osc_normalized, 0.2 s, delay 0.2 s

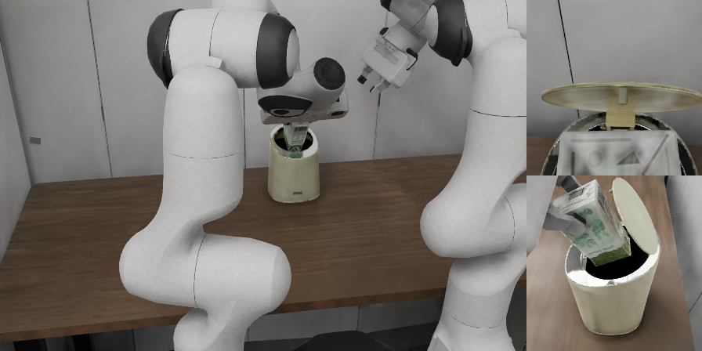R 580 -288 281, 4 62 -78, 100 -8 -1, 78. L 554 -93 218, 75 -5 -66, -7 -100 0, 41. Camera -704 366 782, 84 -25 -47, -28 -96 0

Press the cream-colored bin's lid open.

[0.000, -0.002, 0.001, 0.000, 0.002, -0.004, -0.99, 0.039, -0.003, -0.084, 0.012, 0.153, -0.007, 0.03]
